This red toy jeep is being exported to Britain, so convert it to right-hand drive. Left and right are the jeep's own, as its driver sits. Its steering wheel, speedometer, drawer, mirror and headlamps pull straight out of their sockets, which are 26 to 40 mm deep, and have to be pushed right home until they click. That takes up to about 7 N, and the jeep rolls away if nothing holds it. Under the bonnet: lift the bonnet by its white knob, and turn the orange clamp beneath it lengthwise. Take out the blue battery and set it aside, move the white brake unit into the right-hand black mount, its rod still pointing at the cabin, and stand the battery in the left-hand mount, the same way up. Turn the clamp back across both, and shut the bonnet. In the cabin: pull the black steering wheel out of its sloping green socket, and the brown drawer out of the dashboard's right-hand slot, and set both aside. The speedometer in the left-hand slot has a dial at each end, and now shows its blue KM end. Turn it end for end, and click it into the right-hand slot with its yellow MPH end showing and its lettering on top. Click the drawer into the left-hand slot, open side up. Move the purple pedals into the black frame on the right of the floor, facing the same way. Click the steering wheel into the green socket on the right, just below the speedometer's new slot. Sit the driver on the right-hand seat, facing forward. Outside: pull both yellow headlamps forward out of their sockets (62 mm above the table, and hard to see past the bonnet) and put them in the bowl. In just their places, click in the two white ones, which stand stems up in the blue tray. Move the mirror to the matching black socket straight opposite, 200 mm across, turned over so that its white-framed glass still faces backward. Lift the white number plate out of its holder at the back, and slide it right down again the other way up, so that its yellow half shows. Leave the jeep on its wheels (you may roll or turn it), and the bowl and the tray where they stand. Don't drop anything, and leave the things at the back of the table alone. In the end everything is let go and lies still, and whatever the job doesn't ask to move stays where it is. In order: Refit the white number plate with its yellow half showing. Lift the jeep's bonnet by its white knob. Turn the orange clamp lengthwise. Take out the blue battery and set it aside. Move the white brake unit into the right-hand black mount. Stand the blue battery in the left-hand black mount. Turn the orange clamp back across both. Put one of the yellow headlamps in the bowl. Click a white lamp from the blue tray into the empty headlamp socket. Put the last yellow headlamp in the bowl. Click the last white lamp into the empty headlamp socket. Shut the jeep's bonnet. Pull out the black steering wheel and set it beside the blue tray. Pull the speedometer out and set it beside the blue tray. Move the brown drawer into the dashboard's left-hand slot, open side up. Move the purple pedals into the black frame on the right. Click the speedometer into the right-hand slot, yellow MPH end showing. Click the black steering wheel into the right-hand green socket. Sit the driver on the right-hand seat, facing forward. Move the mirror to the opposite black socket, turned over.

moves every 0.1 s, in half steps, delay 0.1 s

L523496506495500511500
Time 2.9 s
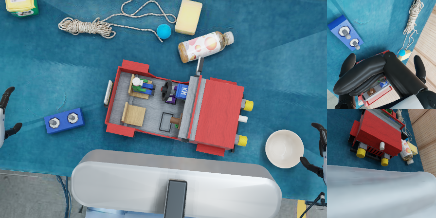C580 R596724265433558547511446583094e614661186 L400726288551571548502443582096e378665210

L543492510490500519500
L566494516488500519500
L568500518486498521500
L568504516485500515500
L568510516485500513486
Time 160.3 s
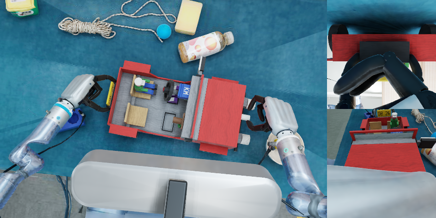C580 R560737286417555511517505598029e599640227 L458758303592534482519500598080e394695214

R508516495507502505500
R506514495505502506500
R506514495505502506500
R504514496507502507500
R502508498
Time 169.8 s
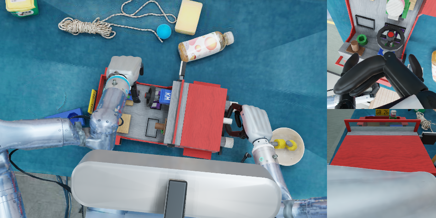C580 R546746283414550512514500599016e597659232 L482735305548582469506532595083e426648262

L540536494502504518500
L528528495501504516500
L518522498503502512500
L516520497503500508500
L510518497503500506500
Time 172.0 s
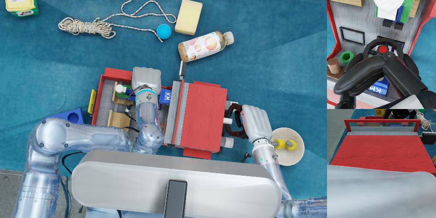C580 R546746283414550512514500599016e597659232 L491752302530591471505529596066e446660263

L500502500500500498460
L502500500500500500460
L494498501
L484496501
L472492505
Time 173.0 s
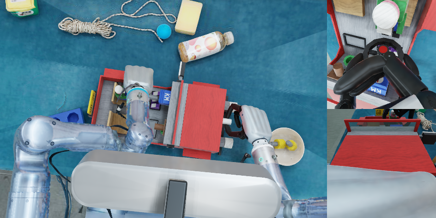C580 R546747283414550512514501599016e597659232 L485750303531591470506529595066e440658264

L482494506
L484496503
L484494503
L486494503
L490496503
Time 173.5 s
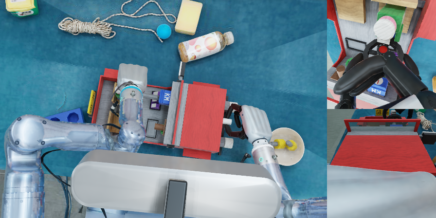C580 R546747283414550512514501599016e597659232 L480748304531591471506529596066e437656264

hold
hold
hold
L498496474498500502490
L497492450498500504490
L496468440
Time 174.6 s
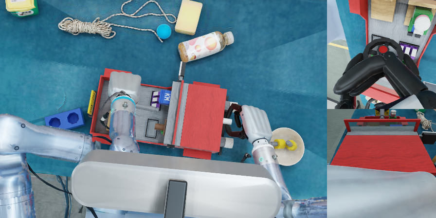C580 R546747283414550512514501599016e597659232 L475728294527590467506533594066e430642262

L428458545496490496490
L433488532502490496490
L432504520500492498490
L455502514
L457508514500494500490
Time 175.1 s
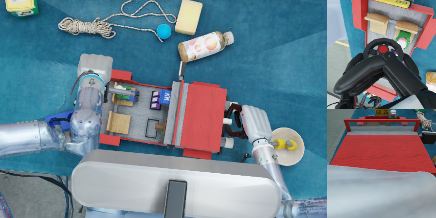C580 R546747283414550512514501599016e597659232 L458723302531589468500534594066e415635256

L447516517502494498490
L425518519502490500490
L453512512502494500490
L455512512502496500490
L445516517502494500490
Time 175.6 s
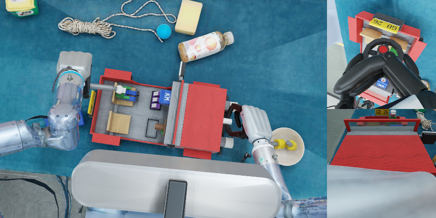C580 R546747283414550512514501599016e597659232 L447727305533589470497533594066e408636252

L425518519502490502490
L453510512502494500490
L455518510500494500490
L447526515500494500490
L433534514502492500490
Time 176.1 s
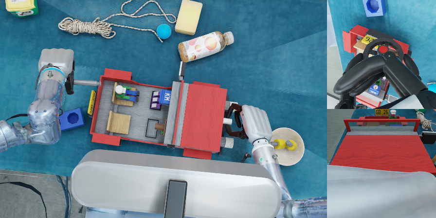C580 R546747283414550512514501599016e597659232 L432732309534590473490532594066e402639249

L459522508
L468534503500494500490
L467548507500494498490
L454562502500492498490
L470538503
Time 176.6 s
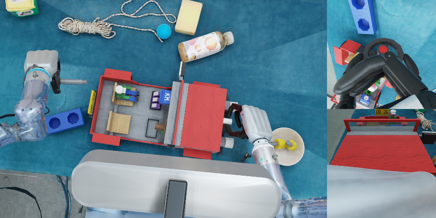C580 R546747283414550512514501599016e597659232 L421742311536590476485531594066e397645247

L480544498
L480556502502496498490
L473570494500494498490
L482548498
L490538497
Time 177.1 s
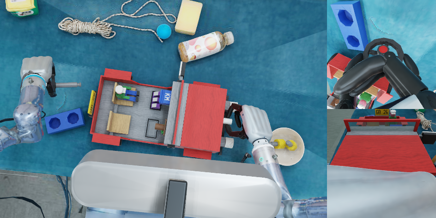C580 R546747283414550512514501599016e597659232 L415753311537590478483531594066e395654246

L492536501500498500490
L492538497
L494530499500498498490
L494524499
L496514500
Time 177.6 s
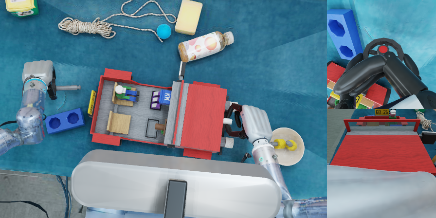C580 R546747283414550512514501599016e597659232 L413761311538590478482531593066e395661245

L500512500
L500514500
L500516498
L500516498
L500516500
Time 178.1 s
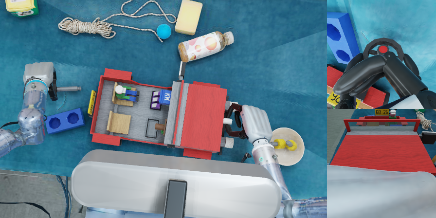C580 R546747283414550512514501599016e597659232 L413764311538590478482531593066e396664245

L500512500
L500506500500498500519
L500502500500498500519
L498500500500498500515
L498500500500500500505
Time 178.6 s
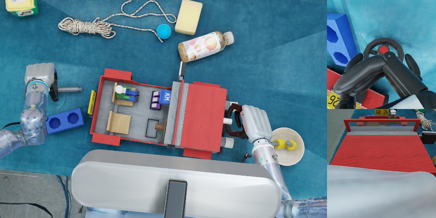C580 R546747283414550512514501599016e597659232 L413766310538590478481531593072e396665245

hold
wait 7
L503476510
L508452517
L530438517504500498500
L549438509506502495500
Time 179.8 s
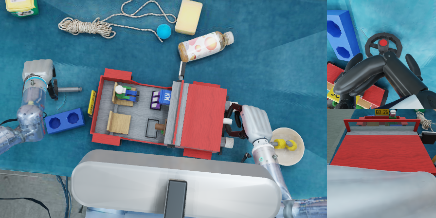C580 R546747283414550512514501599016e597659232 L414760312538590478481531593073e396661246

L562448500507506493500
L564458496507506493500
L565464490505506493500
L542478496504504496500
L540476496506504495476
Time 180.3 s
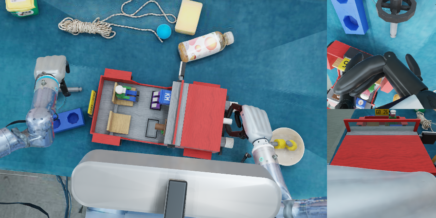C580 R546747283414550512514501599016e597659232 L429749312542589481488527596073e397655247

L552470493505504493476
L570462491507508493488
L542476496504504496500
L540478494504504496500
L551470491505504493500
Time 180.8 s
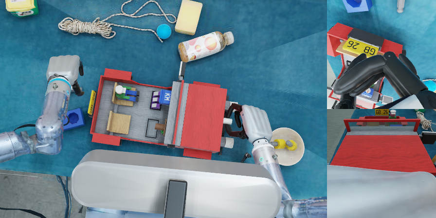C580 R546747283414550512514501599016e597659232 L439743310546587483491523597054e399654249

L571462491507506491500
L542478496504504496500
L544484494504504496500
L559482488505506493500
L579478487507508491500
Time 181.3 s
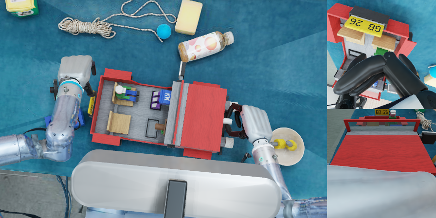C580 R546747283414550512514501599016e597659232 L451737308549586485496519598054e402654251

L575488487507508491500
L575496487509508491500
L577500487507508491500
L577506485507508491500e542530520
L575512487507508491500
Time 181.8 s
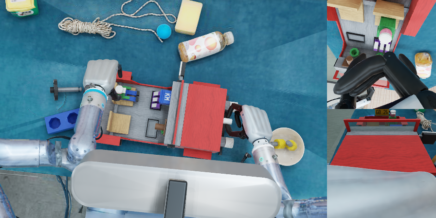C580 R546747283414550512514501599016e597659232 L470735306555583488503512599054e409660255

L573516485507508493500
L545508492506504495500
L545510490505504493500
L550512493505504493500
L559514486503508494500
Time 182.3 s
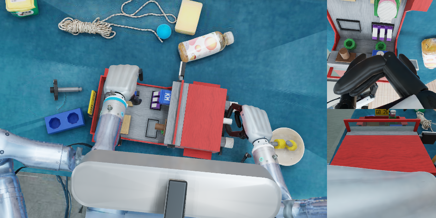C580 R546747283414550512514501599016e597659232 L486738303560580490509506599054e418668258

L547508492505506493500
L528506493
L522504496
L522504498502502498500
L526504496
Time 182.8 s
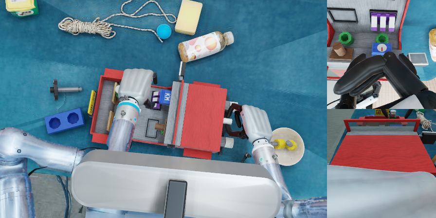C580 R546747283414550512514501599016e597659232 L494740302562578490513502599054e423673259

L520504494502502498500
L518502494
L516504497502502498500
L518502496
L518504496502502498500
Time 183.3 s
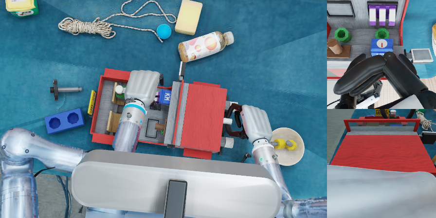C580 R546747283414550512514501599016e597659232 L498741301563577490514501599054e426674259

L512502497
L504500498
hold
hold
L506512497
L508524497
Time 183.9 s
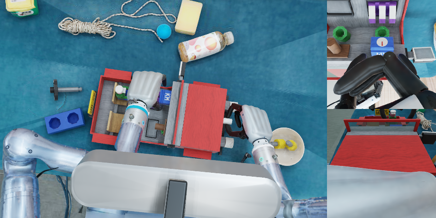C580 R546747283414550512514501599016e597659232 L499741301563577491515500599054e427676258

L508534495
L508534495500500498500
L506520495500500498460
L504508498500500500460
L502500500500500500465
